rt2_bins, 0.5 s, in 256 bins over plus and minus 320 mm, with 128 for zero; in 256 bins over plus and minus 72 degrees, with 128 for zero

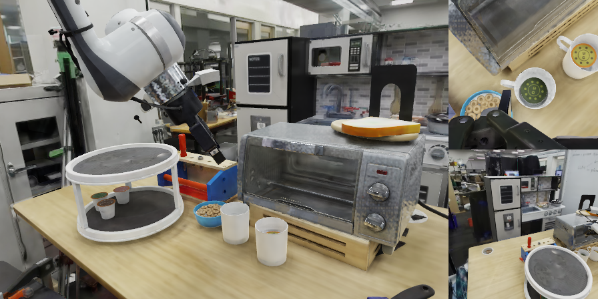R 514 -61 228, 35 -40 -85, -76 -65 -1, 89. Camera -31 -427 433, 81 52 -28, 53 -85 -5

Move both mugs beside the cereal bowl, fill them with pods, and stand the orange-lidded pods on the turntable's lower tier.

0 128 128 128 128 128 128 1
